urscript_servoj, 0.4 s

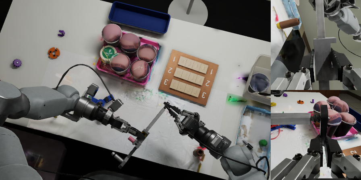R joints -65 52 -10 83 12 20 -24, 372 -15 153, 46 82 -33, 89 -44 16, 8. L joints 20 -53 85 -56 -102 13 77, 245 46 167, -22 -97 -6, -17 -2 99, 24. Camera 142 42 1317, 22 6 -97, 26 -97 0
servoj([-1.1413, 0.9127, -0.1753, 1.4508, 0.2049, 0.3553, -0.4144]) # right
rq_move(235) # right
servoj([0.3475, -0.9190, 1.4815, -0.9748, -1.7724, 0.2301, 1.3417]) # left
rq_move(194) # left

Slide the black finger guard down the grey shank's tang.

servoj([-1.1648, 0.9148, -0.1826, 1.4667, 0.1872, 0.3563, -0.3917]) # right
rq_move(255) # right
servoj([0.3478, -0.9188, 1.4815, -0.9746, -1.7722, 0.2302, 1.3405]) # left
rq_move(255) # left
